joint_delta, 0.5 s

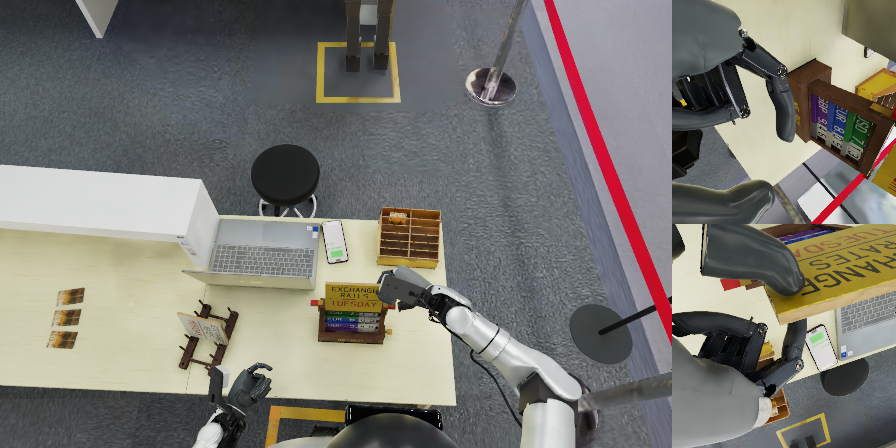R joints -63 -28 69 -87 -28 9 24, 455 -43 333, -13 83 -55, 98 2 -21, 7, tips 64 101 103, 63 113 139, 46 91 76, 21 106 83, 1 113 79. L joints 19 22 -20 -94 38 -10 -18, 255 226 206, 30 -91 30, -83 -9 55, 30, tips 59 -107 102, 57 -136 124, 32 -104 59, 13 -114 66, -8 -116 61. Camera 71 36 1385, 47 3 -88, 6 -100 0

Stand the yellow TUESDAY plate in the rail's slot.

R493512504532508508484493t500500500 L500500500500500500500505t500500500
